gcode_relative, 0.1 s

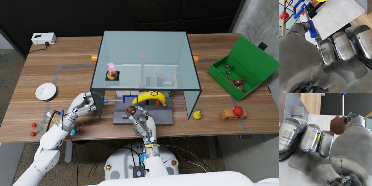R 362 49 156, 55 82 14, -72 38 58, 43, tips -65 -139 231, -64 -194 231, -28 -145 132, -7 -147 129, 13 -153 122. L 417 168 171, -8 -100 -5, 99 -8 -10, 11, tips -62 157 215, -64 178 217, -33 152 123, -12 153 120, 8 160 113. Camera 33 31 868, 51 -3 -86, -7 -100 0

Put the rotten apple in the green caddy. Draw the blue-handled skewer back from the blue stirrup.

T1 G91 G1 X-6.7 Y-8.7 Z-0.6 A-2.2 B-0.8 C1.2 S0.0
T2 G91 G1 X0.0 Y0.0 Z0.0 A0.0 B0.0 C0.0 S7.0
